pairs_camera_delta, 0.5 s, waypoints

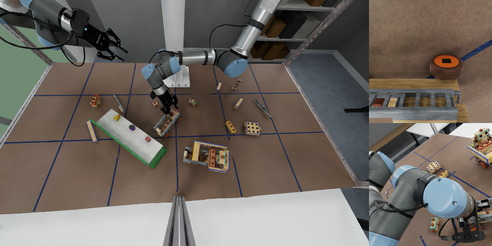R -305 -338 563, 77 34 54, -42 90 3, 41. L -72 -77 787, 37 63 69, 56 -74 37, 63. Camera 809, 5 -42 -91

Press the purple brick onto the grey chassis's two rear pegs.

R: position x=+0 y=+0 z=+0 grip=+1 | L: position x=+1 y=+3 z=+3 rotation rx=+0.5 ry=-0.9 rz=+0.4 grip=-39
